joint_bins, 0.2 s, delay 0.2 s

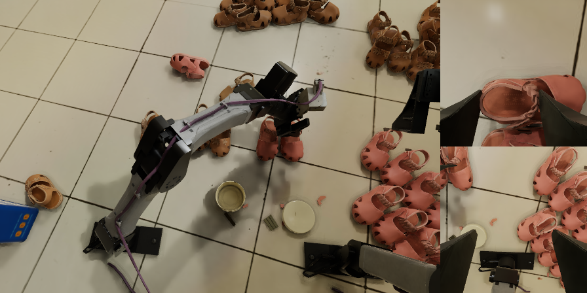R joints -10 85 109 -87 -6 -9, 274 -345 304, 47 3 -88, 2 -100 -2, 86. L joints -45 141 120 -24 36 27, 375 -178 68, 0 -82 -58, -100 -3 4, 63. Camera 57 0 707, 34 8 -94, 9 -99 -5

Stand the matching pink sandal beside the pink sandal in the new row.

128 128 128 128 128 128 254 128 127 126 131 128 127 173
